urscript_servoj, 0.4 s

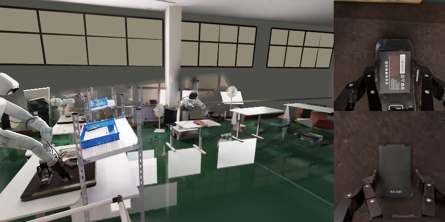R joints 80 -75 -92 33 -74 -34 41, 505 -83 40, 27 35 -90, 80 -61 0, 59. L joints -74 78 79 -62 106 52 -50, 344 -83 68, 2 -49 -87, -99 -9 3, 52. Camera 898 -1632 938, 32 92 -21, 95 -33 0
servoj([1.3931, -1.3047, -1.6101, 0.5713, -1.2962, -0.5966, 0.7201]) # right
rq_move(101) # right
servoj([-1.2995, 1.3663, 1.3764, -1.0863, 1.8518, 0.9034, -0.8658]) # left
rq_move(120) # left

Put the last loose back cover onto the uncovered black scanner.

servoj([1.3919, -1.3111, -1.5974, 0.5454, -1.2808, -0.6142, 0.6861]) # right
rq_move(127) # right
servoj([-1.3007, 1.3389, 1.4564, -1.1777, 1.9195, 0.8426, -0.9800]) # left
rq_move(150) # left
